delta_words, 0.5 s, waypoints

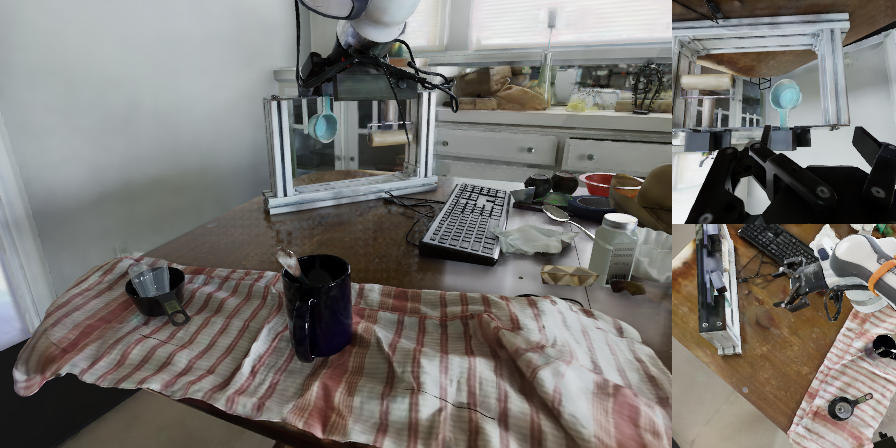R -3 52 829, -27 52 81, -95 -4 -30, 85. Camera 337, -1 37 93, 100 3 0

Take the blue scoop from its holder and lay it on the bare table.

R right 20 up 22 away 61 tipaway 17 ccw 6 tipleft 4
